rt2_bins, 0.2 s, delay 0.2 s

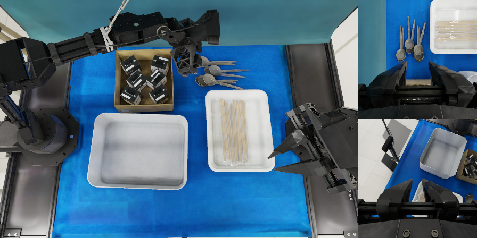R -119 -184 376, -26 67 -69, 93 37 0, 20. L 206 -52 206, 8 -53 -85, -100 -3 -7, 45. Camera -157 6 832, 26 1 -96, 0 -100 -1

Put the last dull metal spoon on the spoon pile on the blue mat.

1 128 128 128 128 128 128 183 128 128 128 128 128 128 91
